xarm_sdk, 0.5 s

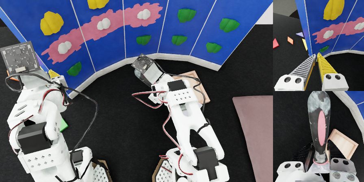R 218 -77 102, 40 9 -91, 73 -64 26, 20. L 168 147 250, 82 22 -52, 25 -97 0, 0. Camera -12 3 573, 42 -3 -91, -1 -100 2
right.set_servo_cartesian([217.8, -77.1, 101.8, 164.4, -18.9, 53.9])
right.set_gripper_position(153)
left.set_servo_cartesian([168.4, 147.3, 250.2, -180.0, -58.5, 14.6])
left.set_gripper_position(0)

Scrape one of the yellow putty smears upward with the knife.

right.set_servo_cartesian([217.8, -62.8, 112.0, 159.1, -17.0, 68.1])
right.set_gripper_position(0)
left.set_servo_cartesian([170.8, 142.6, 251.0, -179.9, -58.1, 13.6])
